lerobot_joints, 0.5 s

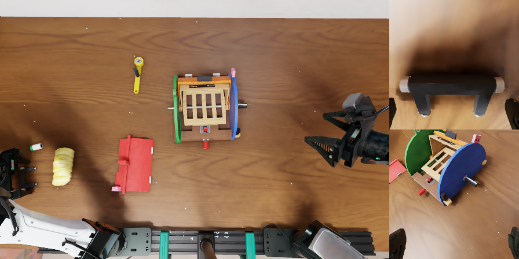R joints -32 75 62 -74 -58 -72, 254 -244 232, 49 69 -53, 71 -67 -21, 83. L joints 61 117 76 -59 10 -42, 173 528 19, 7 -21 -97, 97 26 1, 90. Camera 63 34 786, 32 0 -95, 1 -100 0
{"right_j1.pos": -32.3, "right_j2.pos": 74.7, "right_j3.pos": 61.6, "right_j4.pos": -74.2, "right_j5.pos": -57.9, "right_j6.pos": -71.9, "right_grip.pos": 91, "left_j1.pos": 61.4, "left_j2.pos": 117.1, "left_j3.pos": 76.1, "left_j4.pos": -59.2, "left_j5.pos": 10.0, "left_j6.pos": -41.5, "left_grip.pos": 99}

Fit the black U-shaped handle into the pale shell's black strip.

{"right_j1.pos": -32.3, "right_j2.pos": 74.7, "right_j3.pos": 61.6, "right_j4.pos": -74.2, "right_j5.pos": -57.9, "right_j6.pos": -71.9, "right_grip.pos": 91, "left_j1.pos": 61.4, "left_j2.pos": 117.6, "left_j3.pos": 76.1, "left_j4.pos": -59.2, "left_j5.pos": 10.0, "left_j6.pos": -41.5, "left_grip.pos": 94}
